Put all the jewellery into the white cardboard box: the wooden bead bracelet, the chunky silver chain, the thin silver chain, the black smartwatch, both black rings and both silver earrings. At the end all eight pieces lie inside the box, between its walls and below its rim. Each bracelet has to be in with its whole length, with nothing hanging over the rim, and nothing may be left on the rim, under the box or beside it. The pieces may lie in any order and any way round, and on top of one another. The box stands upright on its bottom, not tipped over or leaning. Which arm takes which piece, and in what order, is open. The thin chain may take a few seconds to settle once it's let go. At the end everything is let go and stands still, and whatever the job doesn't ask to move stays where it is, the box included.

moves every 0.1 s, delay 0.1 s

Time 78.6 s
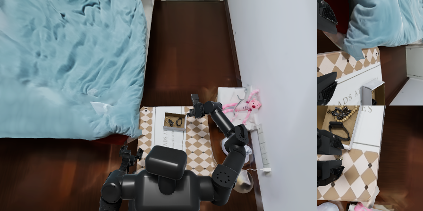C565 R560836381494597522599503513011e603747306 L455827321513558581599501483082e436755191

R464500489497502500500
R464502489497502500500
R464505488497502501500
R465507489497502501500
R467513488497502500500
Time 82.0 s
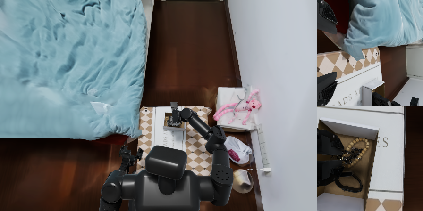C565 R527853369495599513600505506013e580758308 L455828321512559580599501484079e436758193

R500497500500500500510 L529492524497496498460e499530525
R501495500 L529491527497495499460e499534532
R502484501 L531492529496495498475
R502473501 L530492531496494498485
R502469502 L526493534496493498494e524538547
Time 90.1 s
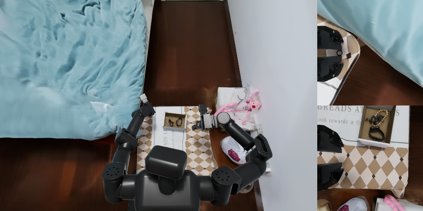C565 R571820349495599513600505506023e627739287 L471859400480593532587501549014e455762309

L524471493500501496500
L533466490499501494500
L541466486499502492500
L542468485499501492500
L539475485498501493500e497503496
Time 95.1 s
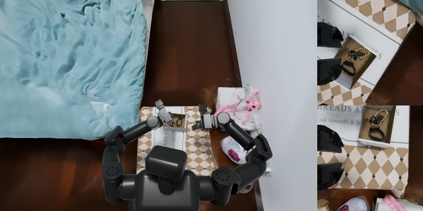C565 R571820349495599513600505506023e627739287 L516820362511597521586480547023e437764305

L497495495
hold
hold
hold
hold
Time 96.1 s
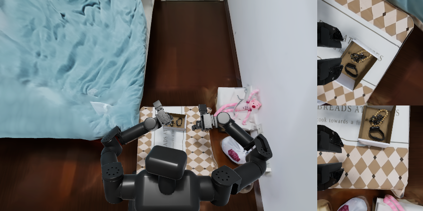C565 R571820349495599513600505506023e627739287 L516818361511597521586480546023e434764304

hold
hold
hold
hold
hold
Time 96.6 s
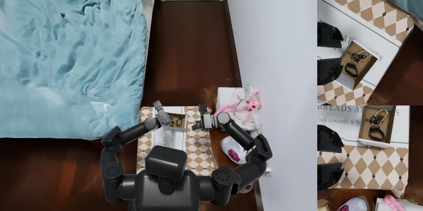C565 R571820349495599513600505506023e627739287 L516818361511597521586480546023e434764304

done
